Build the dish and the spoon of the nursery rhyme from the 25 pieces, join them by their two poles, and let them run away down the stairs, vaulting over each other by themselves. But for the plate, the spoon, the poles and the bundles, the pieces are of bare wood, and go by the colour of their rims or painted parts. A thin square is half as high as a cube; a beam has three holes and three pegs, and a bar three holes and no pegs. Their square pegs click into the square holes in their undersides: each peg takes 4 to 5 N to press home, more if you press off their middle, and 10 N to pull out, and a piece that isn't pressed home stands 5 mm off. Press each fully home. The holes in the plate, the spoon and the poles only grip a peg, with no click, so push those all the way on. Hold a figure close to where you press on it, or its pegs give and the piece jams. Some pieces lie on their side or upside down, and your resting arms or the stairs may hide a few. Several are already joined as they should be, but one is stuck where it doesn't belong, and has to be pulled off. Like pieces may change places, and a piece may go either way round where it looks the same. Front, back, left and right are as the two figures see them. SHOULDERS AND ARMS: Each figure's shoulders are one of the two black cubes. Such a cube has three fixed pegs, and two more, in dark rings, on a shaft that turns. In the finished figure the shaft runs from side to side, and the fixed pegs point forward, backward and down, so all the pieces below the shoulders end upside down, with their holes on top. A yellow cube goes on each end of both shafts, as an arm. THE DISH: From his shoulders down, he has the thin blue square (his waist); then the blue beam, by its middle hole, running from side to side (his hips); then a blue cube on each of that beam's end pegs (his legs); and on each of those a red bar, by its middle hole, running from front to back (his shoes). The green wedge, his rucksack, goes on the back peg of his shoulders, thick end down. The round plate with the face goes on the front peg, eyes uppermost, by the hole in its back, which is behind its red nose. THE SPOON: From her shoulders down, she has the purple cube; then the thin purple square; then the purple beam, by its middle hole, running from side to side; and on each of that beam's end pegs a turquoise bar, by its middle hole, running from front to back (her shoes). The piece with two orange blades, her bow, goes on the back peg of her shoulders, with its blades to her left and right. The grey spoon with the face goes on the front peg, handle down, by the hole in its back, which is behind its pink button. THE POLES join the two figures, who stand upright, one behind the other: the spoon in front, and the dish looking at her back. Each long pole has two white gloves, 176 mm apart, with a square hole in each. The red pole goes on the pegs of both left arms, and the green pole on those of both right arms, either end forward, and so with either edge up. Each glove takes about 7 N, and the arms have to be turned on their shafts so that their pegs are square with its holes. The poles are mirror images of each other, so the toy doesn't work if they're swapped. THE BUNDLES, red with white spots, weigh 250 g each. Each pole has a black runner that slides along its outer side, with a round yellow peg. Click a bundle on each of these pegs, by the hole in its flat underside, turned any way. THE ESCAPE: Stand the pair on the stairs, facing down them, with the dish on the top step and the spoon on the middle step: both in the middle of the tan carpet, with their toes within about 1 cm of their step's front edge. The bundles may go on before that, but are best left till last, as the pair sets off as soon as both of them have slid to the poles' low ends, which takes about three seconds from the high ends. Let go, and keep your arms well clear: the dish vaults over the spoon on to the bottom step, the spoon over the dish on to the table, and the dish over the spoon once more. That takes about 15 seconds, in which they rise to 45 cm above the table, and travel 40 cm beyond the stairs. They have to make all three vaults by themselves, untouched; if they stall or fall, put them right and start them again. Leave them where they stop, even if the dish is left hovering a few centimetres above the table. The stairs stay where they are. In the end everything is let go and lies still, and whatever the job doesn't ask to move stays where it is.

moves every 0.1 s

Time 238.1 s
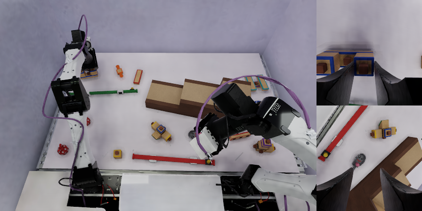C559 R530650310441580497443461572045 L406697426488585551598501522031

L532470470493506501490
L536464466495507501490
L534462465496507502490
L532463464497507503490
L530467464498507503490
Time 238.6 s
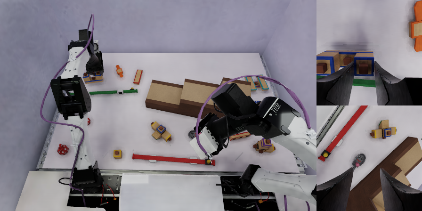C559 R530650310441580497443461572045 L417692414491590542599502516031

L528474463497507503490
L528476461497508503490
L527476462499510504490
L526477463499510504490
L526476463502512505490
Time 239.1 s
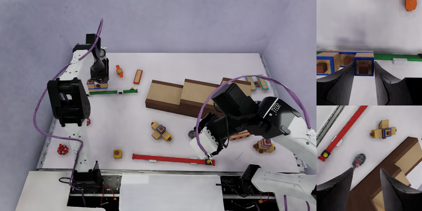C559 R530650310441580497443461572045 L427689399493593535600504507031

L526475465504513505490
L525478465504513505490
L526478468507515504490
L526479470509516504490
L525483471509516503490
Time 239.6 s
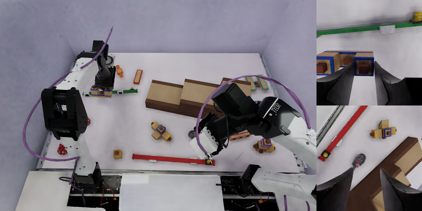C559 R530650310441580497443461572045 L436685384496593535599507493031

L526484471510517502490
L528486472511518501490
L527489473510518501490
L529491471510518499490
L531492472510519497490
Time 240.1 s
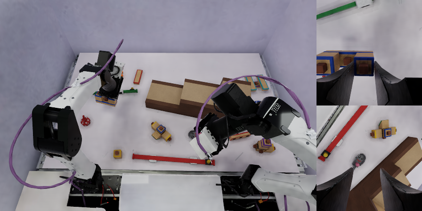C559 R530650310441580497443461572045 L444683370501591541597510476031

L530495472509518496490
L532497471509520495490
L533498471509520494490
L531500472508519494490
L531502470508520493490
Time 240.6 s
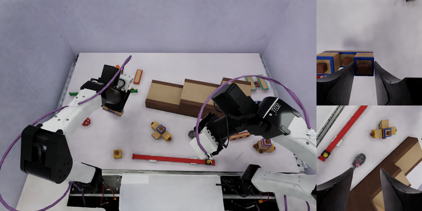C559 R530650310441580497443461572045 L453684357513589543591507459031

L531503469508520492490
L528505471507519493490
L528507470507520492490
L527508473507519492490
L525510474506518492490
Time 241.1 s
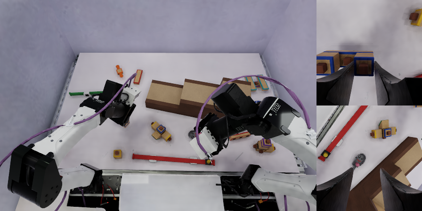C559 R530650310441580497443461572045 L460687344527587542582503443031

L521507481506515493490
L518507487506512494490
L516509491506511494490
L514510491505510495490
L513509492505509495490
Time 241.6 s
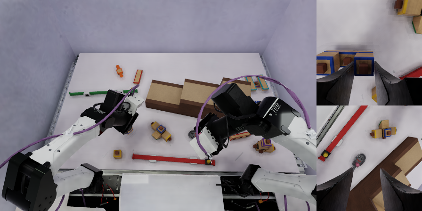C559 R530650310441580497443461572045 L463692339534585540577500436031

L512507494505508495490
L512504496505508495490
L510504498505507496490
L510505499505506496490
L509508499504506497490
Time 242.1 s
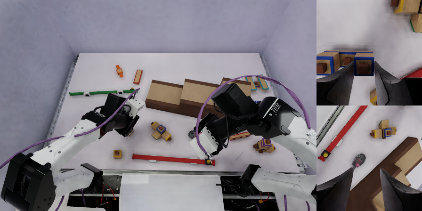C559 R530650310441580497443461572045 L464694337536584541575500434031

L508507498504506497490
L508505499504506497490
L508503499503505497490
L508502499503505497490
L508502498503505497490
